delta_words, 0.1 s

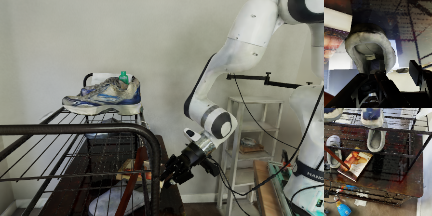R 31 428 553, -72 61 -32, 36 -7 -93, 42. Camera 512, 1 27 96, 100 -5 0

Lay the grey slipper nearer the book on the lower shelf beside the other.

R left 1 down 1 tipaway 0 close 1
